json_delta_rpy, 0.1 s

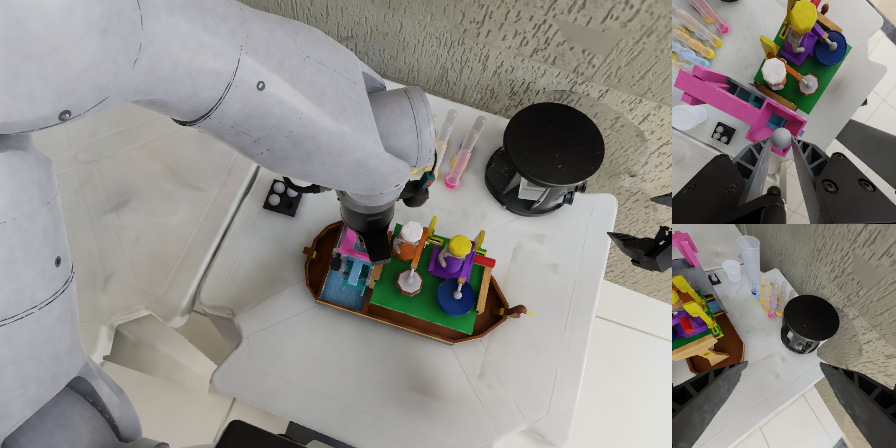R 498 -303 288, 45 42 -79, 81 -56 16, 82. L 340 61 278, 0 0 -100, -85 -53 0, 22. Camera 100 12 897, 37 13 -92, 34 -94 0

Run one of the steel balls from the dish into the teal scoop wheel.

{"left": {"position": {"x": 0.3, "y": -0.3, "z": -1.4}, "grip": 0.00}}
